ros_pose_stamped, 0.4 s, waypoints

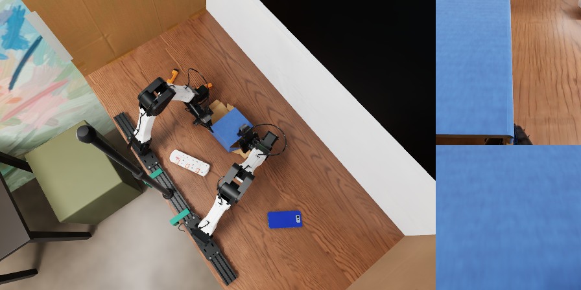R 431 31 52, -3 85 -53, 100 5 2, 30. L 333 131 74, 8 -94 -34, -100 -8 0, 2. Camera 56 -272 1349, 19 24 -95, 81 -59 1
right_pose: {position: {x: 0.4310, y: 0.0309, z: 0.0524}, orientation: {x: -0.601, y: -0.637, z: -0.340, w: 0.344}}
right_gripper: {position: 0.0297}
left_pose: {position: {x: 0.3332, y: 0.1305, z: 0.0735}, orientation: {x: 0.601, y: -0.554, z: 0.425, w: 0.388}}
left_gripper: {position: 0.0024}

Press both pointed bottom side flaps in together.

right_pose: {position: {x: 0.4221, y: 0.0108, z: 0.0578}, orientation: {x: -0.595, y: -0.637, z: -0.333, w: 0.359}}
right_gripper: {position: 0.0298}
left_pose: {position: {x: 0.3285, y: 0.1265, z: 0.0706}, orientation: {x: 0.601, y: -0.557, z: 0.417, w: 0.393}}
left_gripper: {position: 0.0000}
